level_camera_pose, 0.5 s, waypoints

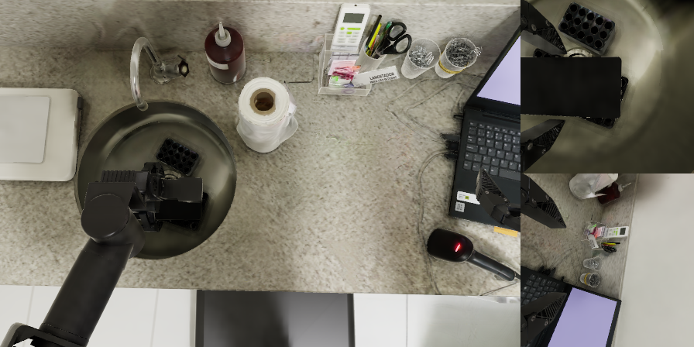R 391 682 146, -20 56 80, 97 -1 25, 103. L -239 1042 119, 0 100 0, -1 0 -100, 103. Camera 1072, 0 98 17, 100 0 0
R598670287480556580597499525103 L440761280500600500499500400103

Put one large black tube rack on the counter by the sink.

L440762280500600500499500400099
